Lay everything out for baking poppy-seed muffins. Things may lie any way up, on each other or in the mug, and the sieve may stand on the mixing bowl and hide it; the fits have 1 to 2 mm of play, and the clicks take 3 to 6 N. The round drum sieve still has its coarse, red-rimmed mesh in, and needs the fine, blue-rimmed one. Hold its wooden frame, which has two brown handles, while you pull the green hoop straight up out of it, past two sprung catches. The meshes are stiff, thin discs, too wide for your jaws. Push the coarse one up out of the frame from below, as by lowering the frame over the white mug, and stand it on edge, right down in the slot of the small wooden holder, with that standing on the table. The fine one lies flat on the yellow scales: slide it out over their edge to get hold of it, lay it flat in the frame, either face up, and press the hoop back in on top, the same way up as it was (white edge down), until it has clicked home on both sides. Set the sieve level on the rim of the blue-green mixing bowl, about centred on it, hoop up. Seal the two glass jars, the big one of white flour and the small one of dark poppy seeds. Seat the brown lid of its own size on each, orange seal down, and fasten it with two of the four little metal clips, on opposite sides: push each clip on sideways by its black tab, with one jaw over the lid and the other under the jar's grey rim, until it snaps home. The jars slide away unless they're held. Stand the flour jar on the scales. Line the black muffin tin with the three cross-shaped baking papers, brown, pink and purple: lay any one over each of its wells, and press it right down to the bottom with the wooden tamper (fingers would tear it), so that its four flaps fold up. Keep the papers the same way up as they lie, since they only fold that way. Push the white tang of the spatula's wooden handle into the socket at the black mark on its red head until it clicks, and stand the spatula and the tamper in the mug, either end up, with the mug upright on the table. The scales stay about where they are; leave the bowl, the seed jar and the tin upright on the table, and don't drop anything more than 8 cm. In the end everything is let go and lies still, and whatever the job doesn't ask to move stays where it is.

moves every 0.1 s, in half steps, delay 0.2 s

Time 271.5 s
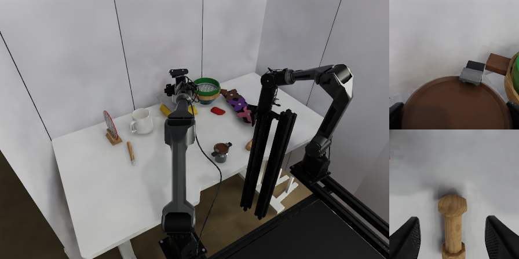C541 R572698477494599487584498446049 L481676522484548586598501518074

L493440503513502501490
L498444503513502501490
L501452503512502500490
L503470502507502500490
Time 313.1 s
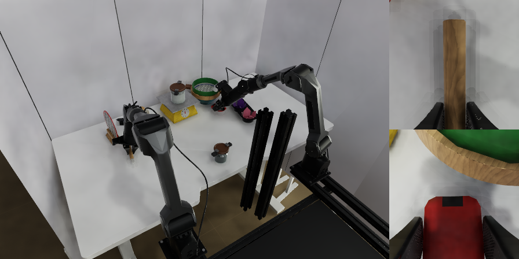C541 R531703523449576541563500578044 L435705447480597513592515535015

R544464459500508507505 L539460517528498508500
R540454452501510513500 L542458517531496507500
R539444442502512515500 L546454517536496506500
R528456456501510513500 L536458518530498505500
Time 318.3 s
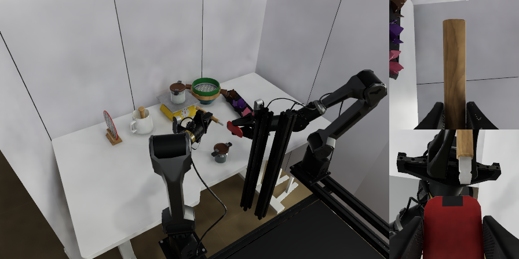C541 R536662433401509493507598518044 L515662451555498583506400494015

L509476501510502499500
L507480500507502500500
L504486500
L499490502
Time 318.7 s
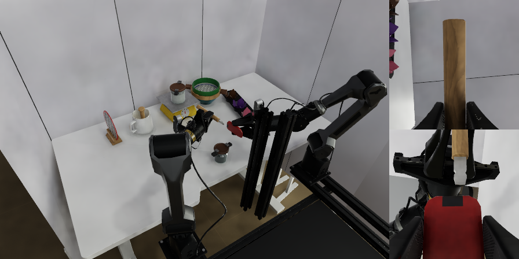C541 R536662433401509493507598519044 L516661451556496583505400492015

L500492500
L500494500
L498496499
L498496499
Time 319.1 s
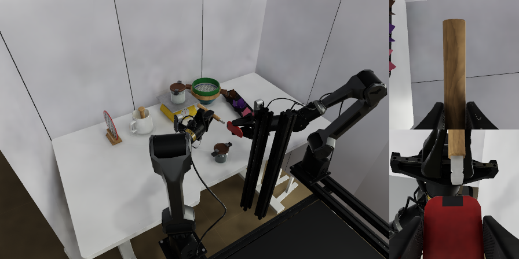C541 R536662433401509493507598519044 L516660452556495582505401491015

hold
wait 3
L505500496
L509500494500502500500
L513502491500504500500
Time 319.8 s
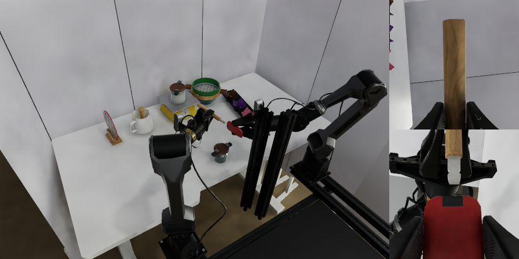C541 R536662433401509493507598519044 L516659451556495582505401490015

L510504492
L507506493
L506506494
L506508494
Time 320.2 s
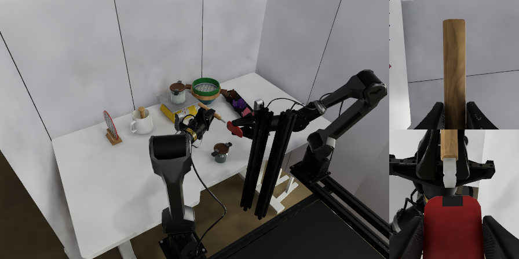C541 R536662433401509493507598519044 L517658451557494582505401489015

L506508494
L503508495
L502506497
L502506497
L501504498
hold
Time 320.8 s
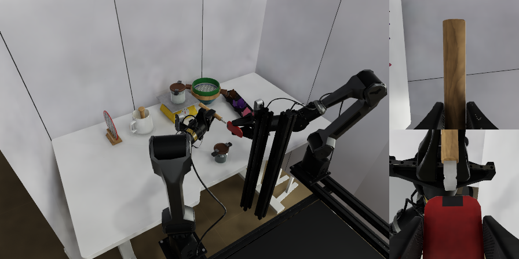C541 R536662433401509493507598519044 L518659451557494582505401489015

hold
hold
hold
L500502500
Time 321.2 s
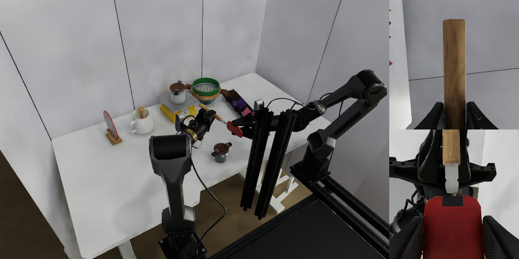C541 R536662433401509493507598519044 L518659450558494581505401490015

L501502498
L502502497
L505502496
L505500496
L505498496
L507498493
L509498489
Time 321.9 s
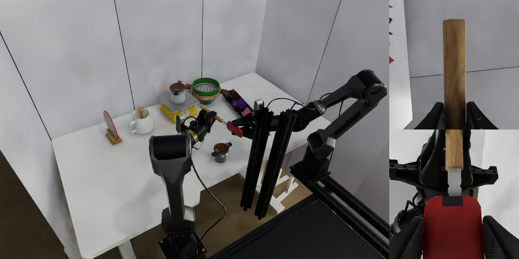C541 R536662433401509493507598519044 L519660449558495581505401490015

L512500489
L512502489
R501498503 L511502490499500502500
R500496504 L510504492
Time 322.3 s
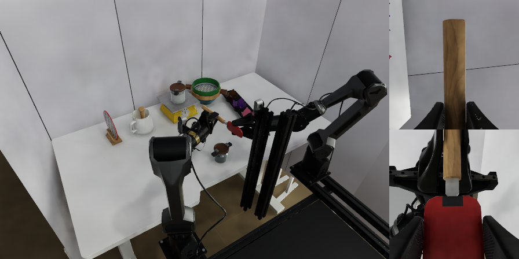C541 R536662433401509492507598519044 L521660448559494581504401490015

R499496506499502502500 L510504492
R499496509 L515504488499502502500
R499496509 L517504487
R497496508 L518506486
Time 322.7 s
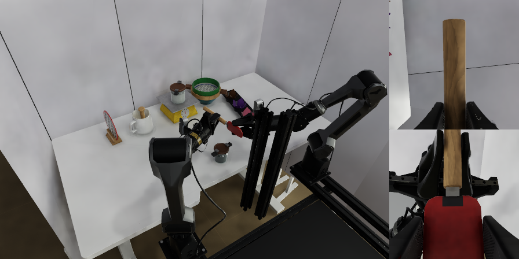C541 R536662433401509492507598519044 L522660446558494581504401490015

R499496506 L514506490
R499498506 L509506494
R499498506 L509506494
R499498506 L509506494
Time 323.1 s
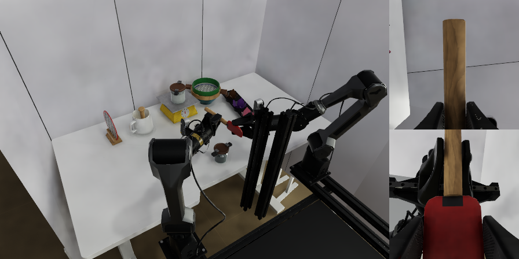C541 R536661433401508492507598519044 L523660445558494581504401490015

R499498506 L510506492
R499498506 L509506494
R500496504 L509504494
R500496504 L509504494
R500496504 L508504495
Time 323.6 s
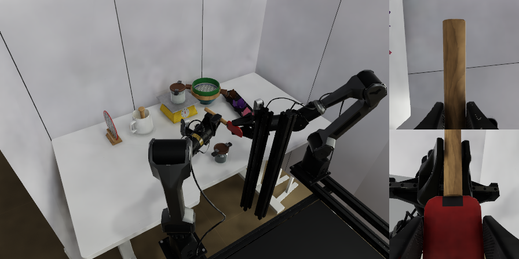C541 R536662433401509492507598519044 L523660445558494582504401490015

R500496504 L508504495
R500498504 L508502495
R500498500 L503502499
R502500497 L497500501500500500500
R503502492501498498500 L492498505
R503504492 L491498506500498500500
R503504492 L491498506
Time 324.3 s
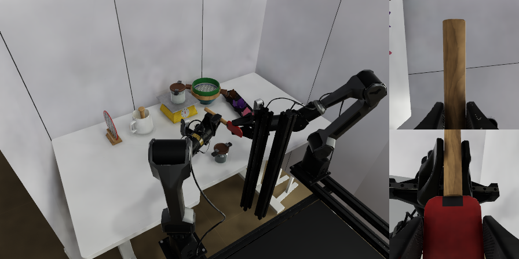C541 R536662433401509492507598518044 L523660445558495582505401490015

R503502495 L491498506
R503502495 L491498506
R501502494 L491498506
R503502495 L491498506
R503502495 L491498506
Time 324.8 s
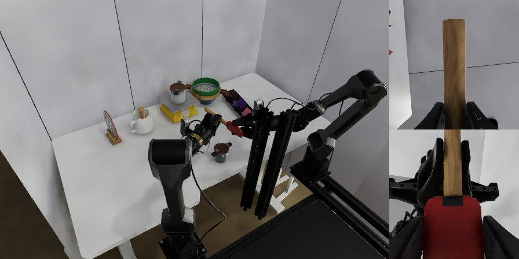C541 R536662433401509492507598519044 L523660445558495581505401490015

R503502495 L494498506
R503502495 L494496506
R502502497 L494498506
R502500497 L495498504
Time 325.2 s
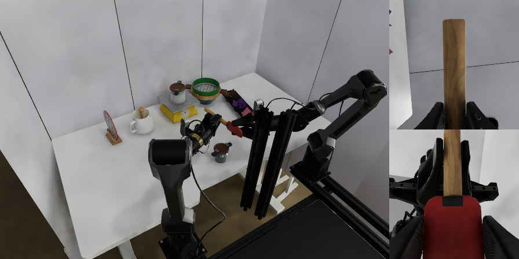C541 R536662433401509492508598519044 L523660445558495581505401490015

R502500497 L495498504
R502502497 L498498503
L498498503
L496498502
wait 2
R501502498500500500522 L503500499
R501502498500500500522 L506500494
R500502500500500500513 L506500494
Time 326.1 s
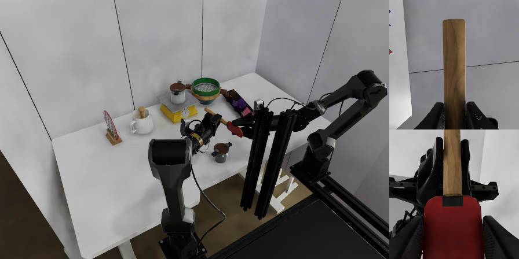C541 R536662433401509492507598519048 L523660445558495581505401490015

L506502494
R523500505 L506504494
R545498507 L506504494
R560500509 L506504494
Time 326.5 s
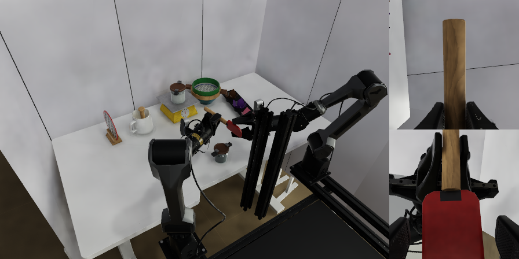C541 R537661433401508492507598519065 L523659446557494582504401490015

R564504507 L504504493
R541508533504512493500 L476502508500494512500
R518512561507524488500 L447496524502486523500
R504512569507528488500 L437494529505482526500
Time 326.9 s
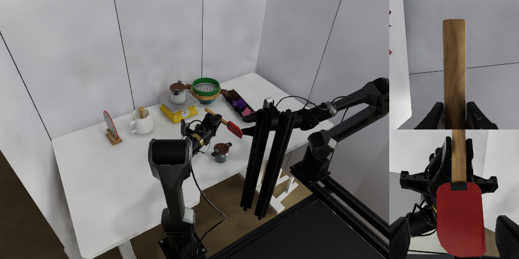C541 R546660434401507492505598519065 L523660445557495582505401491015

R504508576508532486500 L431488535505480529500
R505502583510534487500 L425488538506480532500
R506500574509530489500 L435488532506482528500
R511502577509530489500 L432488533507482530500
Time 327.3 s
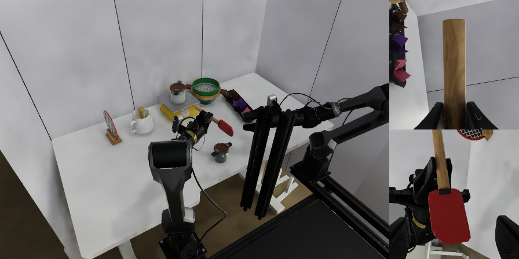C541 R548663444401514507515596522065 L513661450549502587520402491015

R517502582508532486500 L427488537506480532500
R517500572507528488500 L435488532505482529500
R523502573506530487500 L429490534505480529500
R529502577505532484500 L425492538504480531500
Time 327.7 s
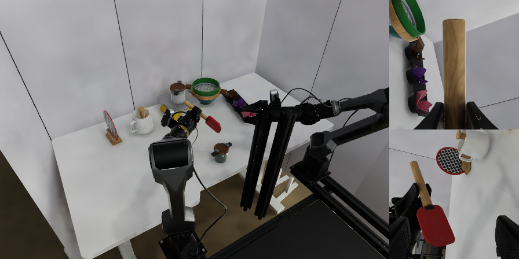C541 R550664456405520525526594523065 L502660455539507592536407492015

R529502570504530486500 L431494535504482528500
R535504569503530483500 L428496535504480528500
R542504573502530482500 L425496538504480531500
R538504564501528484500 L428494535504480528500
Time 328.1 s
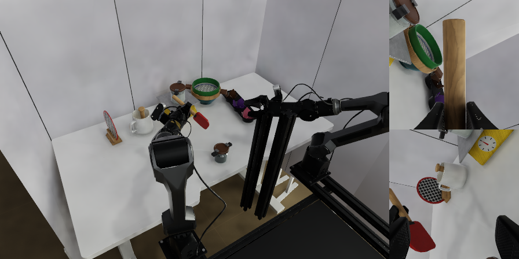C541 R555665469414528542539590520065 L491658460527510596553415494015

R546504562500528481500 L425492538504480528500
R553506562501528479500 L420492537503478530500
R550504555500526481500 L427492534503480525500
R555506551497524479500 L424492535504478528500
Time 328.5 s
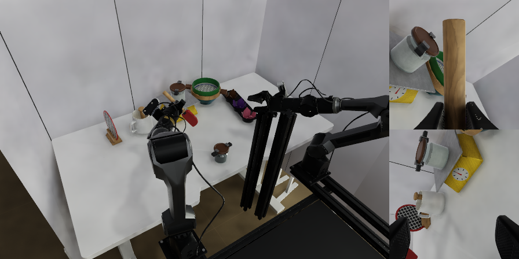C541 R562667479425536555550586511065 L480658466515512598567425499015

R565506550495526478500 L420492537505478529500
R560504544494524480500 L427492534505480526500
R567506537490522482500 L422490534505478526500
R574506532487524480500 L419490535505476529500
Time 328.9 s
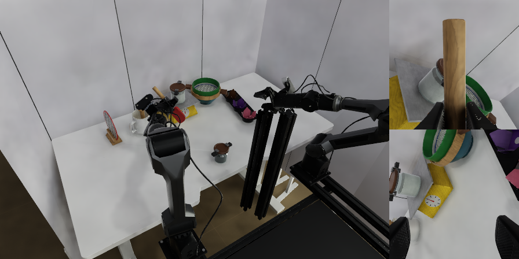C541 R570668486437545564560580503065 L470658471504512599576435505015

R567504525487520483500 L426490532505480526500
R570502513483518482500 L424488531504480528500
R578498507480518483500 L422486534505478529500
R573496501479516485500 L426486532506480528500
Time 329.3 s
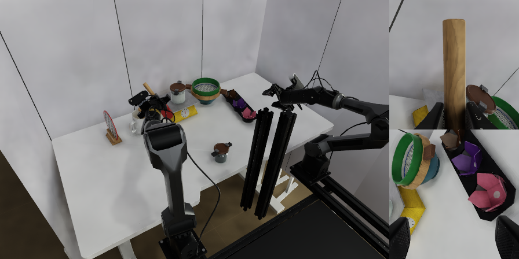C541 R582670491451555568567573489065 L459657476492510599584448512015

R543496496486508492500 L423488532506478528500
R517496496493502496500 L424486531506478528500
R506494499 L428482528506480528500
R502492501 L449480518507486519500
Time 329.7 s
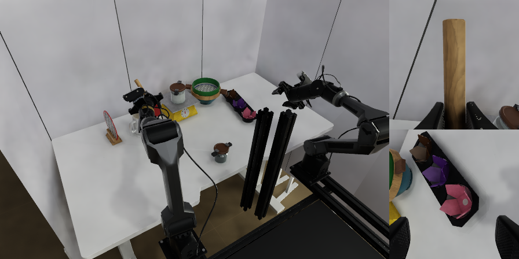C541 R592670491461565565571566477065 L448657481480507598590461521015

R501492503 L457480516507490516500
R501492503 L462482516508490514500
R501494503 L462482516508490514500
L464482513506492513500
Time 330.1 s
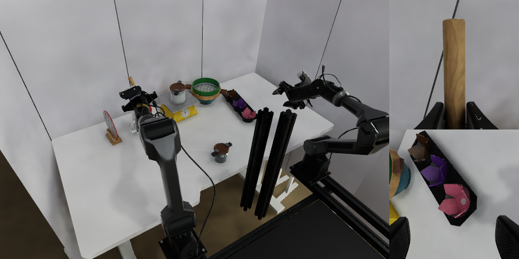C541 R592670491461565565571566477065 L441657485472504596592471528015

L469482509507492511500
L471482508506494509500
L474484507506494509500
L474484507506494509500
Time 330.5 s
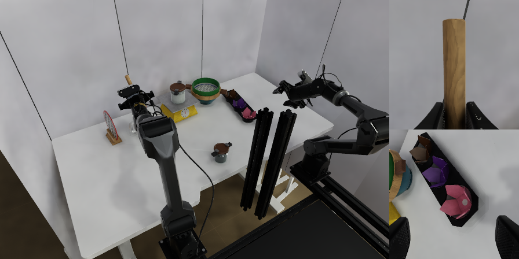C541 R592669491461565565571566477065 L437657487468501595592477531015

L474484507506494509500
L480482506506496506500
L485482502507496504500
L487484501506498501500
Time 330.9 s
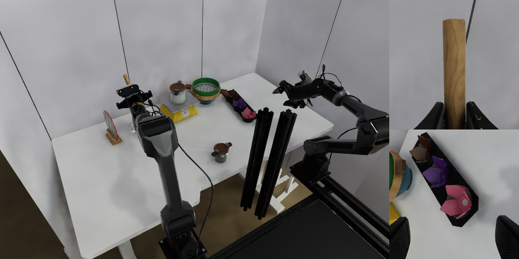C541 R592669491461565565571566477065 L434657488466500594592480533015

L490486501506498501500
L490486501506498501500
L490486501506498501500
L493488500
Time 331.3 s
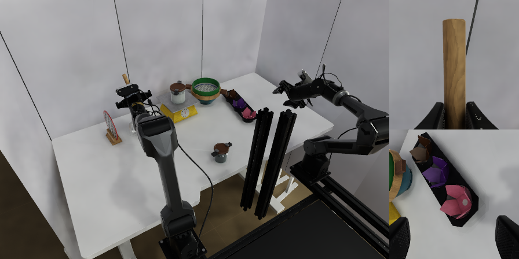C541 R592669491461565565571566477065 L433656488465499594592481534015

L496492500
L498496499
hold
hold
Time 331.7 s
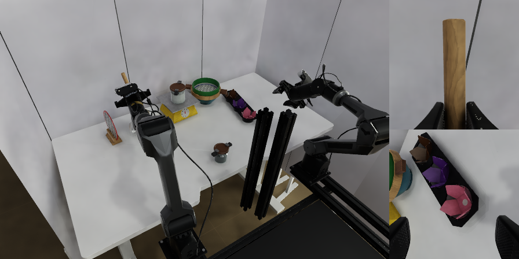C541 R592669491461565565571566477065 L433655489465497594592480534015

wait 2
L502516501
L503532499497502501500
L509550501
L514564500
L518570497
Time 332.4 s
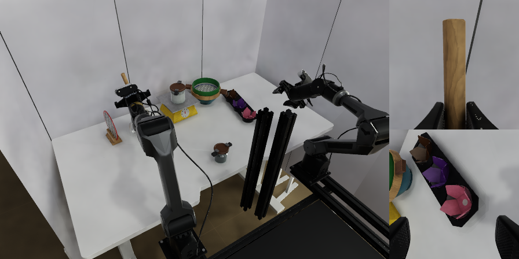C541 R592669491461565565571566477065 L432656489465495593592480534015

L521570497
L523568498
L524566499
L524566499
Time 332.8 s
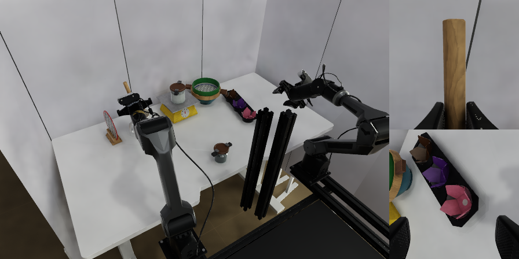C541 R592669491461565565571566477065 L433666488464496593592481534015

L525566497
L523560498
L523554498
L518536497
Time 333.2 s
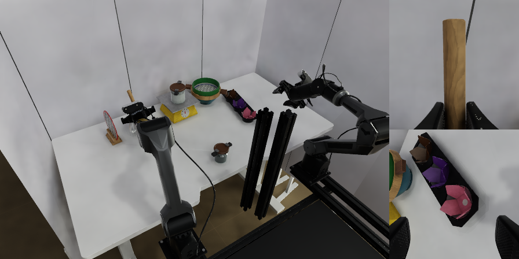C541 R592669491461565565571566477065 L436677487465496593592481534015

L515520498
L513510499
L510508499
L512510500
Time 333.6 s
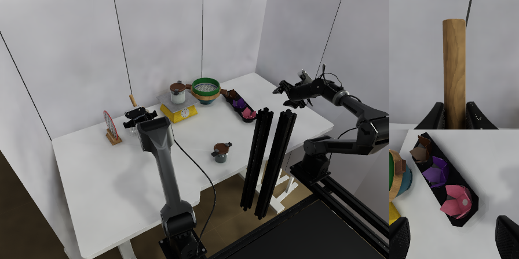C541 R592669491461565565571566477065 L437680487464496593592481534015

L512510500
L510508499497502498516
L506506499498502499516
L503504499498502499510
hold
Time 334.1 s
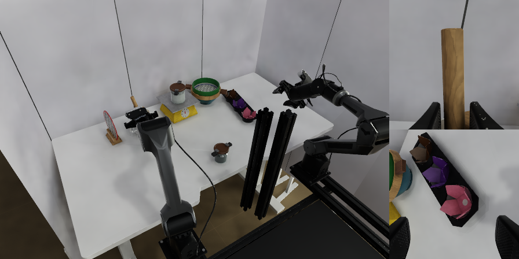C541 R592669491461565565571566477065 L438681487465497594592481534030

L510496476
L518492452
L523482437
L525474430
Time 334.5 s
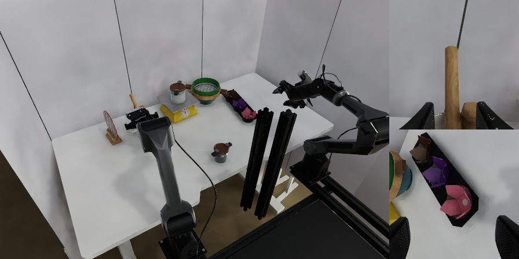C541 R592669491461565565571566477065 L439682485465498594592481534030

L525470426
L524468423
L519472439
L498474440503494499500
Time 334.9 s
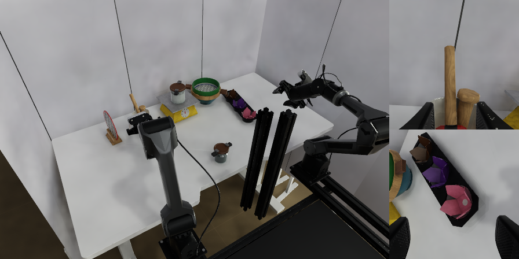C541 R592669491461565565571566477065 L444679473466499594592481533030

L479476432503490499500
L465478424503488499500
L462476422501486498500
L463478423500488500500
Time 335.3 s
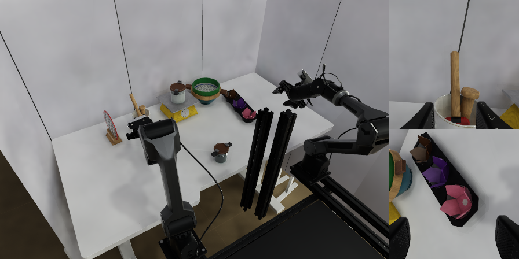C541 R592669491461565565571566477065 L444675462463498593591481536030

L469480429500488500500
L477490450498492499500
L480492460499494497500
L483494463499494497500
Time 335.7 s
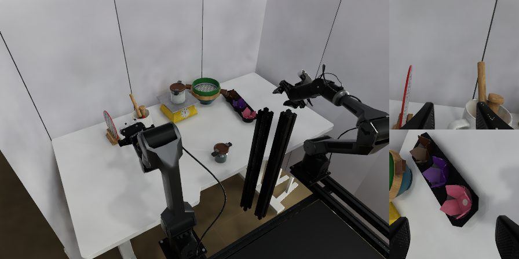C541 R592669491461565565571566477065 L438671450456497590589481543030

L485494464499494497500
L487496468
L488498474498496499500
L489500479
